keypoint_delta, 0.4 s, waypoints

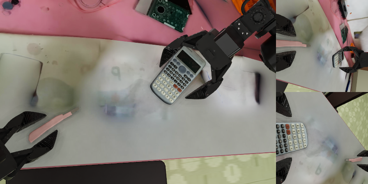R 300 715 218, -46 79 -41, -67 -1 74, 92. L 17 713 103, 69 47 55, 62 0 -79, 34. Camera 731, 28 93 25, 96 -29 0

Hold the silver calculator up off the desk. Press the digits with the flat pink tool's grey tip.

R497511496500500500499500500 L501511501496499505502499497
